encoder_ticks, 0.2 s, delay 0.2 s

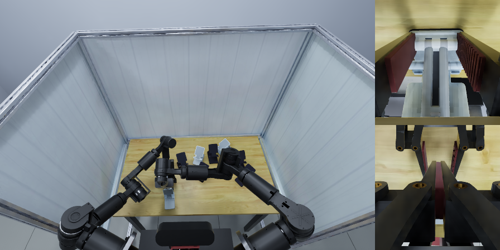R joints -5 105 34 -62 48 100 86, 334 120 120, 30 3 -95, 6 -100 -1, 0. L joints 18 104 -83 -36 -45 121 -57, 342 118 25, -59 -4 -81, 7 -100 0, 43. Camera -126 -11 1244, 65 0 -76, -2 -100 -1
1995,3238,2436,1339,2597,3191,3022,0,2253,3235,1099,1640,1536,3419,1400,43

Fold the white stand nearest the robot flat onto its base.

1991,3247,2398,1318,2620,3185,3065,0,2253,3235,1099,1640,1536,3419,1400,35
